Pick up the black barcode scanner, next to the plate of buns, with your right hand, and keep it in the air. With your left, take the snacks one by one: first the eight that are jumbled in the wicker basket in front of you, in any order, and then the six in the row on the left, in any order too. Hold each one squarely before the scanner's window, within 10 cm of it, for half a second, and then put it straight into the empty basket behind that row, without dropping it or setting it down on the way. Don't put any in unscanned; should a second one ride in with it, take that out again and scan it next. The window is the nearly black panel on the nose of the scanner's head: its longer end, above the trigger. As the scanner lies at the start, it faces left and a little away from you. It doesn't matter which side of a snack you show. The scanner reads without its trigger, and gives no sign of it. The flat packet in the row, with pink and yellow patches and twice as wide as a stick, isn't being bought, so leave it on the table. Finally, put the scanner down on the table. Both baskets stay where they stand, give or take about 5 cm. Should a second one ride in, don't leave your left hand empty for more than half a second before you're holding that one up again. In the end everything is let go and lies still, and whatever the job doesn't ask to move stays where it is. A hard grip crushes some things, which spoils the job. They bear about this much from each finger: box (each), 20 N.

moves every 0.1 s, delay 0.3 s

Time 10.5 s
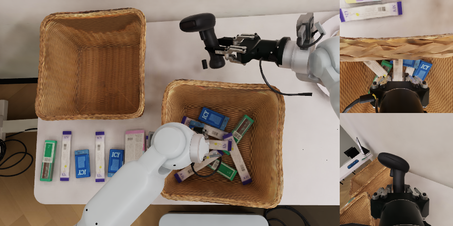C580 R506682320413540530549553569035e590615217 L507720256527596504508493599029e424649188

L500500500500500500495
L500500500500500500506
hold
L499494500
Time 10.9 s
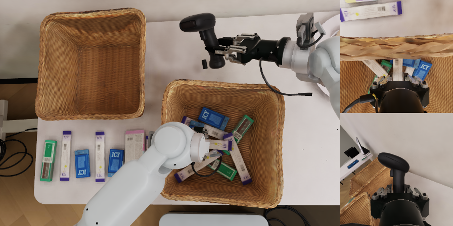C580 R506682320413540530549553569035e590615217 L507720256527596504508493599027e424649188

L499489500
L498472501501500499500
L497458501501499498500
L497443507504497491500
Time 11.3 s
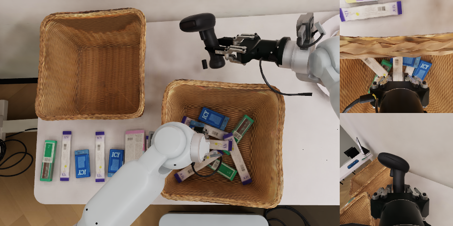C580 R506682320413540530549553569035e590615217 L508718256527596504508493599027e423649188

L498436509506495486500
L496438511509493480500e486515467
L500440510510492476500e497528455
L496447511509490474500
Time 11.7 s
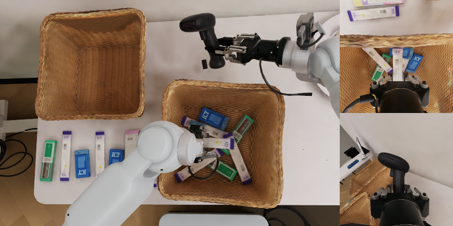C580 R506682320413540530549553569035e590615217 L507700257535593508505490599027e418647187

L495448517510490473500
L489453526509491475500e530530466
L485456533509491476500e545529478
L480464544506492480500
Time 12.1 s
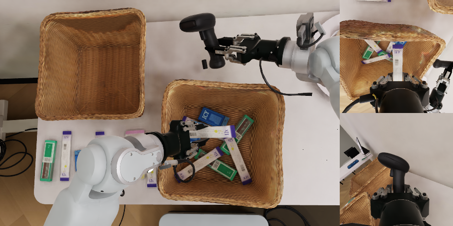C580 R506682320413540530549553569035e590615217 L506675263563573525488477597027e417655174

L475473552504494486500
L473479561502496493500e522490541
L473486562500498497500e521482550
L476488563
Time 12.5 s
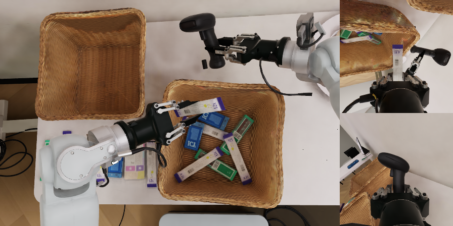C580 R506682320413540530549553569035e590615217 L502659275578549538472473592027e428663167

L475493563
L482499555
L488503547e513470539
L496506530e515482525
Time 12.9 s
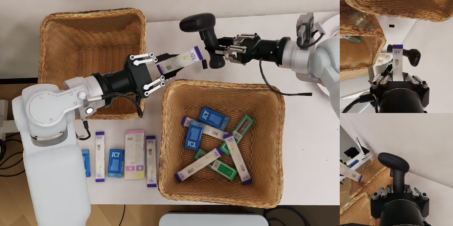C580 R506682320413540530549553569035e590615217 L492652299580543542467472590027e434656185

L503503515
L500504506
L500502502
L500500501
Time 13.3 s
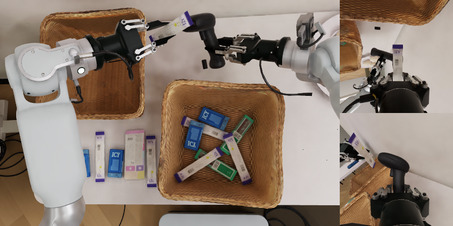C580 R506682320413540530549553569035e590615217 L487652319580543542467472590027e437644200

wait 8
L493500497500500502500
L486500494499500503500
L468508487498500508500
L454516481497501512500
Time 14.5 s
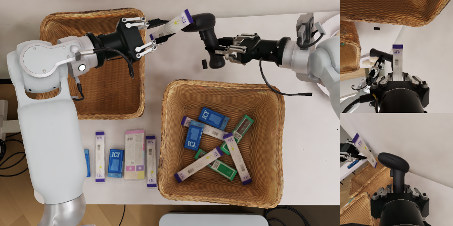C580 R506682320413540530549553569035e590615217 L487653320580543542467473590027e437643201

L444523478496501517500
L442527478495502520500
L443531478494503522500
L443534479494502524500
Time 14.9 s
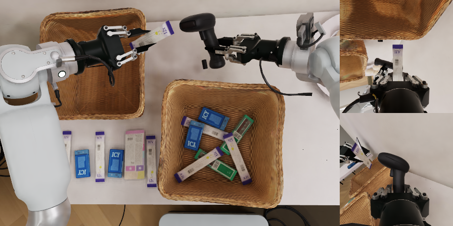C580 R506682320413540530549553569035e590615217 L472656314573555540471471591027e430642199

L448539481495502524500
L453545481494503524500
L466556484493503522500e483494493
L475563488494502521500e490497495
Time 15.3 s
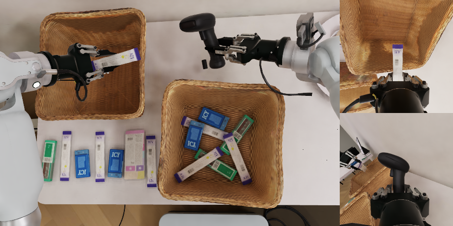C580 R506682320413540530549553569035e590615217 L449670306552578534483471594027e417639196

L485568491495502518500
L495569493495502513500
L500564494496501508500
L500556494497500504500
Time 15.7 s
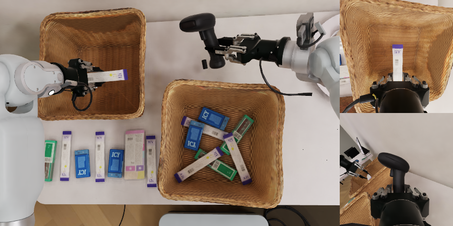C580 R506682320413540530549553569035e590615217 L435693302526593527495474596027e412637193

L498542495
L499532495
L499519497
L499512496
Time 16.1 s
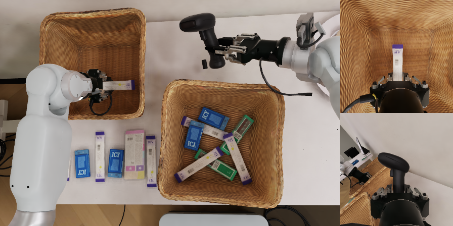C580 R506682320413540530549553569035e590615217 L435716301516596523499477597027e417640194

L499507498500500500514
L500505498499500500512
L500504497499500500508e496496500
L500502498e495497500
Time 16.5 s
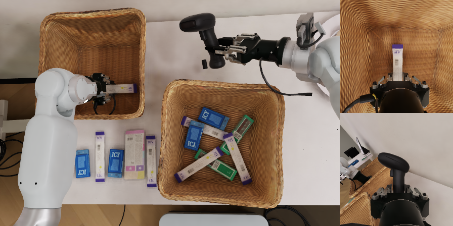C580 R506682320413540530549553569035e590615217 L435722301516596523498477597029e419641194

L496500499
L498500500
hold
hold
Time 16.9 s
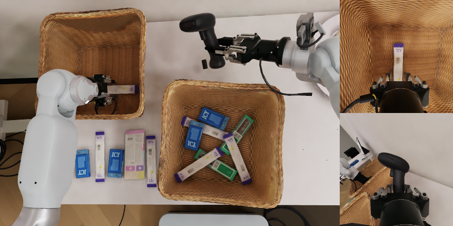C580 R506682320413540530549553569035e590615217 L435723300517596522498478598039e418641194

L500493499
L500486499
L505469499501501501520
L510455499501501500520
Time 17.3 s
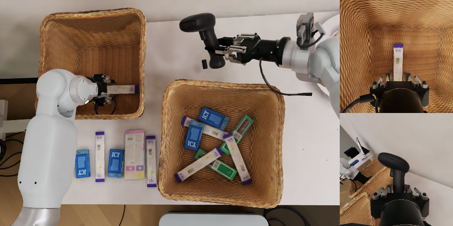C580 R506682320413540530549553569035e590615217 L435723301516596522499478597039e418641194

L518445498502505501514
L521440496502509503500
L524438496503514504500
L523438495503518505500e482473509
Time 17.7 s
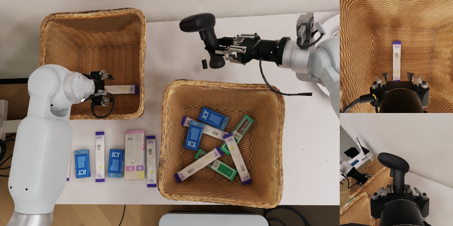C580 R506682320413540530549553569035e590615217 L437710299516596521500479598057e414639194

L525443490503521507500e471458509
L525448486504523509500
L534464477504526509500
L541476471504527509500
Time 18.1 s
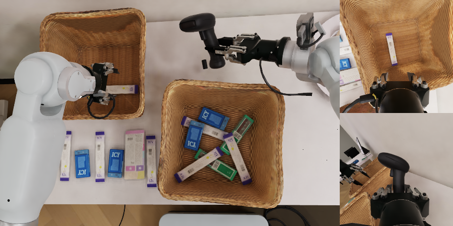C580 R506682320413540530549553569035e590615217 L447686295515597520521477595059e409631196

L547490465503527509500
L548496465503527509500
L548503464503527509500
L548505464503528509500
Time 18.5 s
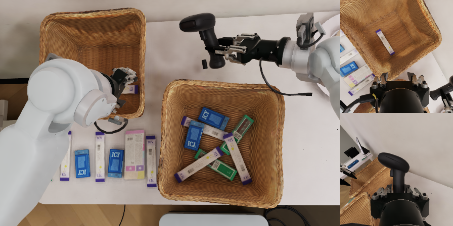C580 R506682320413540530549553569035e590615217 L461672285511597521556477579059e401617198

L548509463503528509500e510490513
L547511464503527509500e514490516
L542521467503527509500
L537529469503527508500
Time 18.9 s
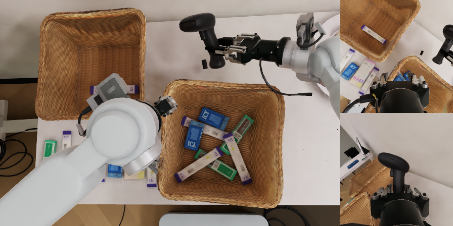C580 R506682320413540530549553569035e590615217 L480674271506597522585483551059e403614202

L522545475502526508500e508500506
L511556482501525508500e505500503
L497561492501521508500
L495563498501518506500
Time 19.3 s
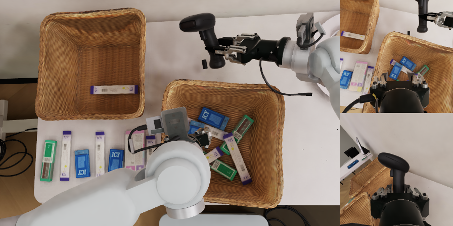C580 R506682320413540530549553569035e590615217 L495683259504597526599493513059e408613206

L493558498500514506500
L496549499499510505500e509506503
L499531500499506502500e508499505
L497518501500503502500
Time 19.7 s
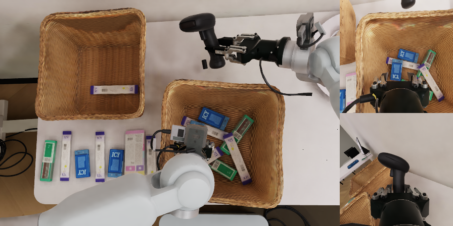C580 R506682320413540530549553569035e590615217 L495706258502596529598503483059e410616207

L498506502
L500503499
L500502498
L500502498
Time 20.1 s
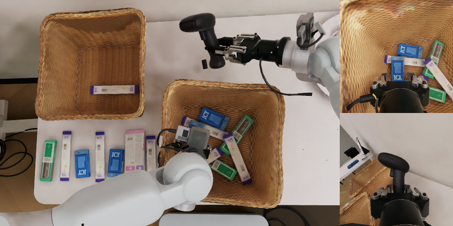C580 R506682320413540530549553569035e590615217 L494717258501596529597506475059e412617208

L500502498
L500501499
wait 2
L501503501
L501506503501501500500
L501505502
L500505501e502493504
L502505503501500499500e503492506
